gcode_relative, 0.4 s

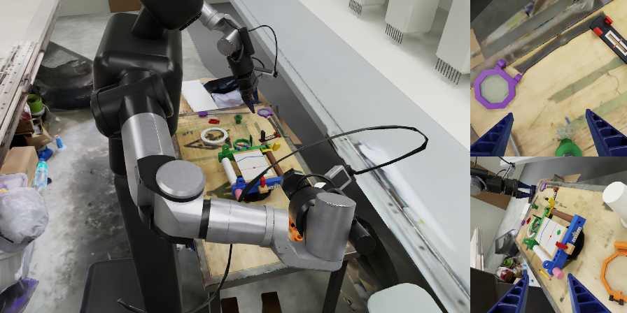R 331 -287 262, 9 92 -38, 51 -37 -78, 39. L 356 385 74, 35 -13 -93, -36 -93 0, 73. Camera 113 -981 905, 9 78 -62, 99 -12 0

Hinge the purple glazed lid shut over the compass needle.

T1 G91 G1 X0.0 Y0.0 Z0.0 A0.0 B0.0 C0.0 S40.1
T2 G91 G1 X17.3 Y60.9 Z-16.7 A-2.6 B-7.4 C0.0 S73.7
